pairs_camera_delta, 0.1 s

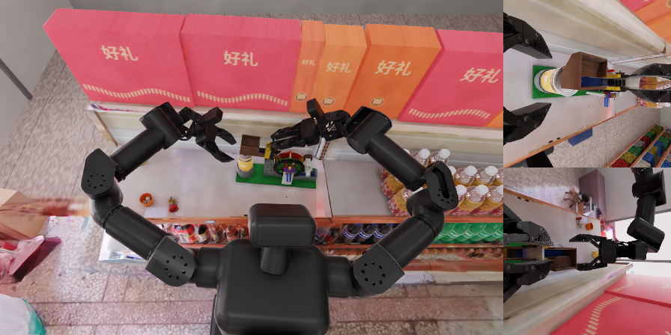R 83 -97 1058, -87 19 45, 9 -84 53, 25. L -73 -61 1140, 68 43 59, -9 85 -52, 76. Camera 1088, 1 -53 -85

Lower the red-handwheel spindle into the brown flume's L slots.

R: position x=+0 y=-3 z=-4 rotation rx=+0.2 ry=-0.1 rz=-0.1 grip=-11 | L: position x=+0 y=+0 z=+0 grip=+1
